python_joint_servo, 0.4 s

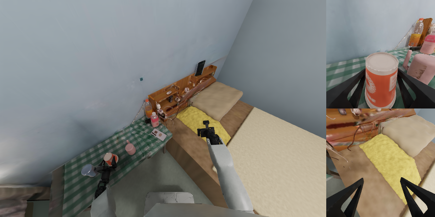R joints 6 -10 0 98 1 -40 1, 596 -299 185, 78 -8 -62, 2 -99 16, 89. L joints -17 -7 41 -78 7 -27 34, 375 507 91, 98 19 -4, 19 -98 1, 72. Torso joints -205. Base. Camera 158 60 915, 69 1 -72, 1 -100 0
right.servo_j([0.101, -0.167, -0.007, 1.703, 0.011, -0.705, 0.018])
right.gripper.move(0.089)
left.servo_j([-0.303, -0.116, 0.723, -1.367, 0.125, -0.464, 0.589])
left.gripper.move(0.072)
torso.move(-0.205)
base.move(0.000, 0.000, 0.000)

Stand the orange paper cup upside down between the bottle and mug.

left.servo_j([-0.315, -0.102, 0.697, -1.368, 0.132, -0.468, 0.579])
left.gripper.move(0.071)
